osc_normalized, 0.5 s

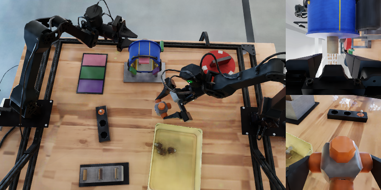R 21 -65 86, -34 79 -50, 92 40 1, 76. L 307 54 123, -32 -95 0, -1 0 -100, 49. Camera -232 -10 863, 37 3 -93, 4 -100 -1

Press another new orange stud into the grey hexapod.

[0.134, -0.298, -0.052, 0.006, -0.007, -0.017, 0.11, 0.000, 0.000, 0.000, 0.000, 0.000, 0.000, -0.26]
